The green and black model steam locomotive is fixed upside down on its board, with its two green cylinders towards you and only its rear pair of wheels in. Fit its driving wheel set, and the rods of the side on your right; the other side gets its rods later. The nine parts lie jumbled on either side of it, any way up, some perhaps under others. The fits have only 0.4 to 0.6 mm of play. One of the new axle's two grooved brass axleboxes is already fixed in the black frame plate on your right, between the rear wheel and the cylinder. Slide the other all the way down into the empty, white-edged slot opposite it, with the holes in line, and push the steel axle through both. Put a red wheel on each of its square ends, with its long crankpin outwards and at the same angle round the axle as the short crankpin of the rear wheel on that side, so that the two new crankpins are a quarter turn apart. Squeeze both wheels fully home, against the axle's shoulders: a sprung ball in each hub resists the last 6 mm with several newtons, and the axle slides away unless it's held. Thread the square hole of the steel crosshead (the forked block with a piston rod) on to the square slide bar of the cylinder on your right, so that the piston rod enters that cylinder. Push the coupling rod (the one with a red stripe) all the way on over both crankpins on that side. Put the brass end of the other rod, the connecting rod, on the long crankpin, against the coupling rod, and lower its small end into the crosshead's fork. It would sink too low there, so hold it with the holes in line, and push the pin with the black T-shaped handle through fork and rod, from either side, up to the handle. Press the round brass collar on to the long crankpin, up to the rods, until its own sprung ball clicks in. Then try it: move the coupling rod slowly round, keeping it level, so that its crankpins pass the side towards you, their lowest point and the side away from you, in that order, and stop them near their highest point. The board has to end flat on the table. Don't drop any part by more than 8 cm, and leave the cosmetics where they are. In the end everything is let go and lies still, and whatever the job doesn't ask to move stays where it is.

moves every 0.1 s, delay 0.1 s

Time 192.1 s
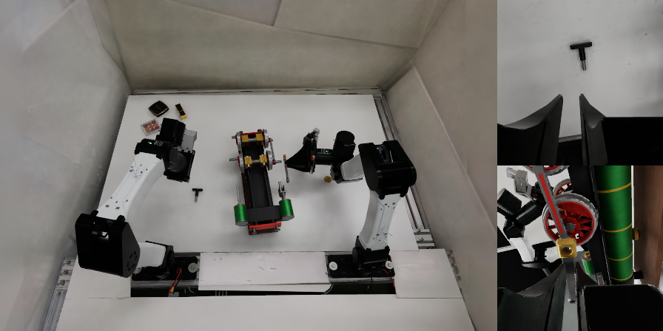C559 R527705375401505509502598479011 L444703359507592537598500480019

R500492486507490502490
R500493487507490502490
R500494490506492502490
R499495493505494501490
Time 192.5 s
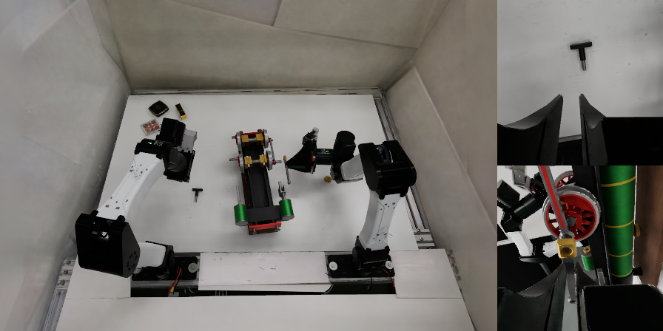C559 R527704373400503505502598482011 L444703359507592537598500480019

R499497497503496501490
hold
R500499502
R500500503
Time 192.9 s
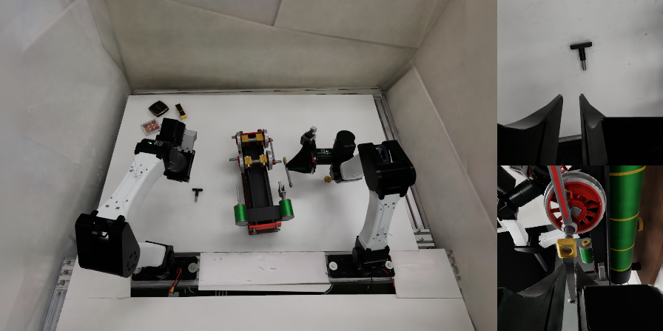C559 R527702371400502500502599487011 L444703359507592537598500480019

R500501503
R500502503497502500490
R500502502
R500501502
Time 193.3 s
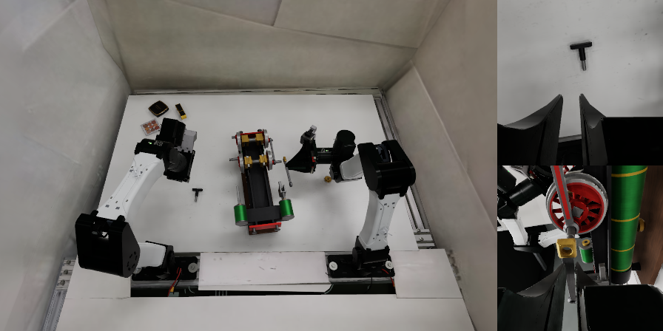C559 R527703371400502499502599486011 L444703359507592537598500480019

hold
hold
hold
R498501500
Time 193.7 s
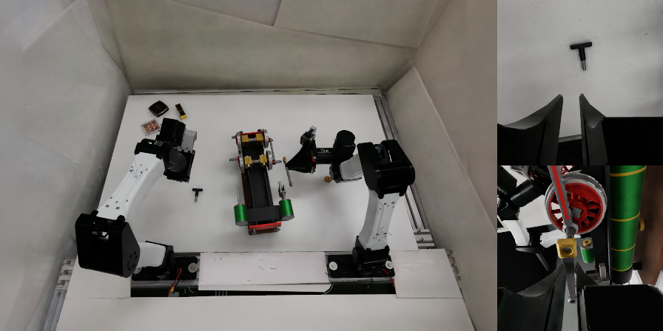C559 R527702372400501500502599485011 L444703359507592537598500480019

R496502500499501499490
R496502499
R496502499
R498501499
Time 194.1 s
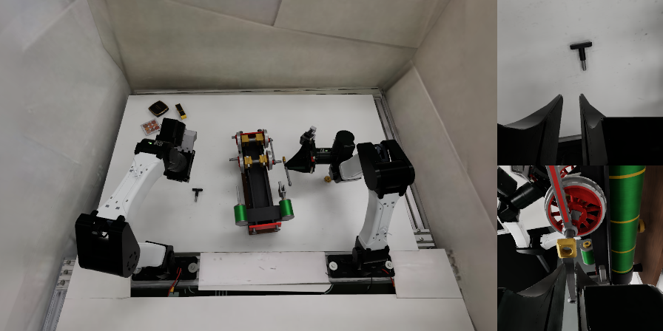C559 R526703372400502500502599484011 L444703359507592537598500480019

hold
hold
hold
hold
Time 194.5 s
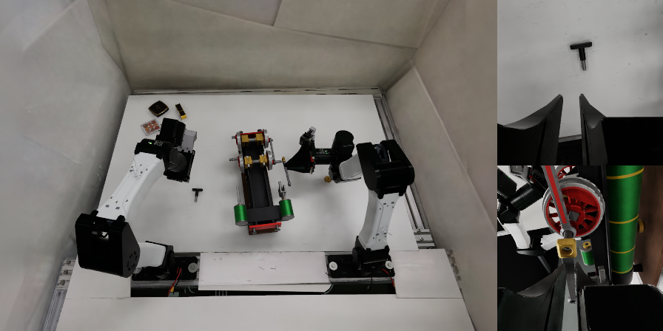C559 R526703372400502501502599483011 L444703359507592537598500480019

R499499498
R499498498
R500497499
R500497499
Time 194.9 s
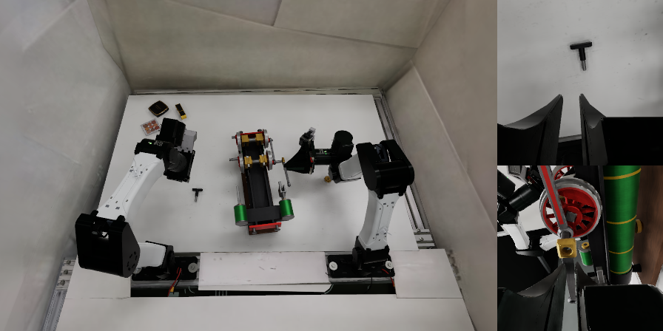C559 R526704372400503501502599483011 L444703359507592537598500480019

R501497499
R500498499
hold
hold
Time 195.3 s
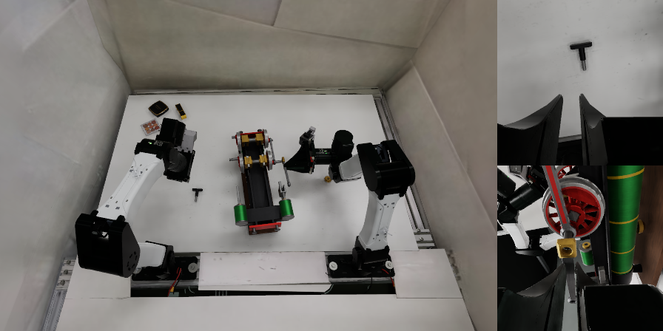C559 R526703372400503501502599484011 L444703359507592537598500480019

hold
R501500499
R499500499
R498500499
R496499499
R495499499
R494499500
R495500501
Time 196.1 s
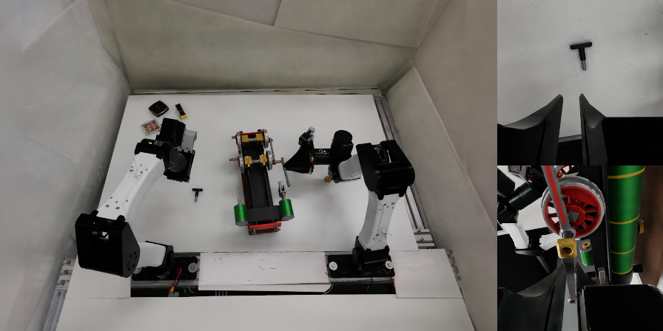C559 R525703371400503500502599484011 L444703359507592537598500480019

R495500501
R496501500
R496501499
R496501499
R496500498
R496499498
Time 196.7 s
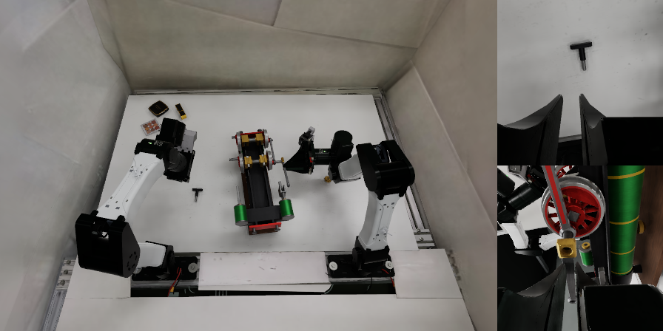C559 R525703371400503501502599485011 L444703359507592537598500480019

R497499499
R497499499
R497499500
R497499500
R497499500
R497499500
R497499500
R500500500
hold
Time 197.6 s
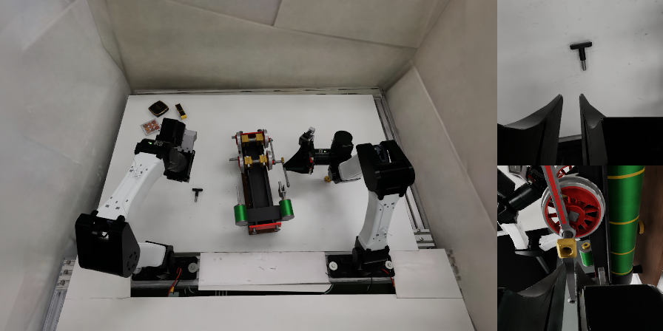C559 R525703371400503501502599484011 L444703359507592537598500480019

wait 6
R500500499501499500490
hold
R499500499
hold
R499500500502499500490
R498501499
R498500499
R498500498
R498499499
R498498499
R498498500
R499498501
R498499501
R498500501
hold
R499500500
hold
hold
hold
hold
R500500500500500500490
hold
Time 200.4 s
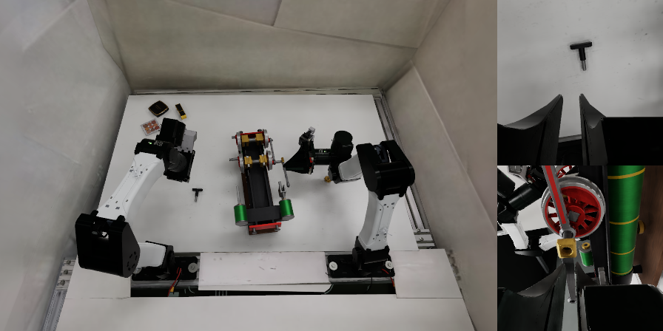C559 R525703371400503501502599485011 L444703359507592537598500480019

hold
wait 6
R501499499499499501490
hold
hold
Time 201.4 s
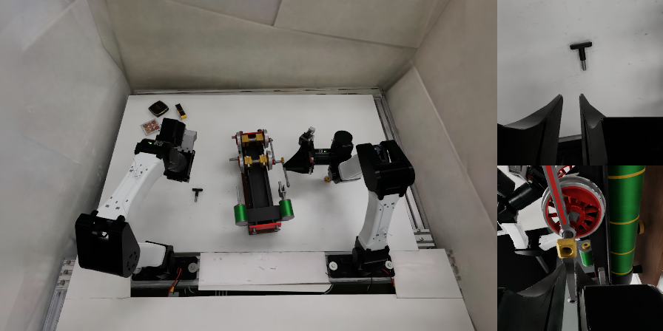C559 R525703371400502501502599485011 L444703359507592537598500480019

R502501499
R502501499
R502502500
R502502502
